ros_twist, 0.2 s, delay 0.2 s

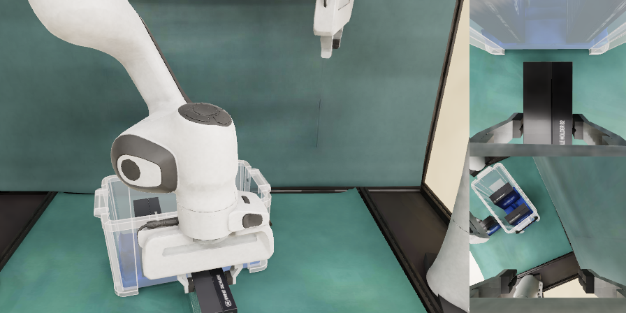R 237 -234 411, 0 -1 -100, 92 -39 1, 78. L -65 0 99, 0 0 -100, 24 -97 0, 53. Camera -594 -30 563, 91 -2 -42, -2 -100 0

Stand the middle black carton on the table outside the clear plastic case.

right_twist: {linear: {x: 0.000, y: 0.000, z: 0.000}, angular: {x: 0.00, y: 0.00, z: 0.00}}
right_gripper: {position: 0.078}
left_twist: {linear: {x: -0.001, y: 0.000, z: -0.016}, angular: {x: 0.00, y: 0.00, z: 0.00}}
left_gripper: {position: 0.051}
